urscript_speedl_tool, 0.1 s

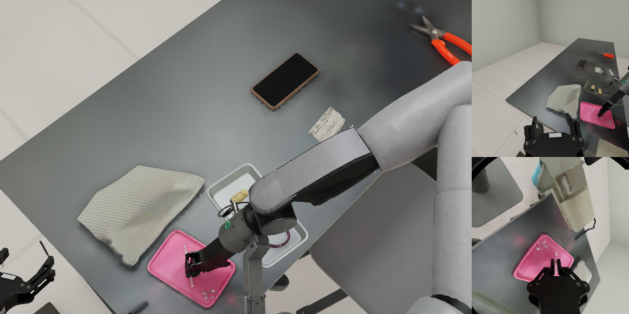R -82 940 222, -55 81 -19, -80 -58 -15, 5. L -330 765 198, 18 53 83, 98 -1 -20, 69. Camera 965, 0 90 44, 100 0 0

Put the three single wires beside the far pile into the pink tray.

speedl(in_tool([0.000, 0.000, 0.000, 0.00, 0.00, 0.00]), a=5) # right
rq_move(189) # right
speedl(in_tool([0.000, 0.000, 0.000, 0.00, 0.00, 0.00]), a=5) # left
rq_move(1) # left
